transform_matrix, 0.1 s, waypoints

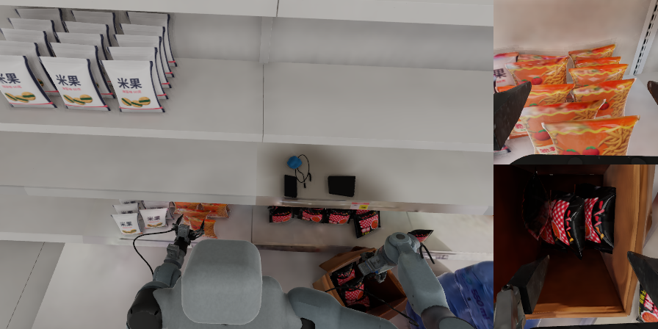R 204 -554 389, -2 1 -100, 90 44 -2, 76. L 413 199 385, 95 -17 -27, -18 -98 1, 101. Camera -82 -36 1602, 55 0 -84, 4 -100 2
right matrix: -0.443 0.896 -0.023 0.204 0.896 0.443 0.012 -0.554 0.021 -0.015 -1.000 0.389; gripper: 0.076
left matrix: 0.263 -0.179 0.948 0.413 -0.040 -0.984 -0.175 0.199 0.964 0.008 -0.266 0.385; gripper: 0.101

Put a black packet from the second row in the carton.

right matrix: -0.445 0.895 -0.034 0.235 0.895 0.446 0.014 -0.537 0.028 -0.024 -0.999 0.407; gripper: 0.085
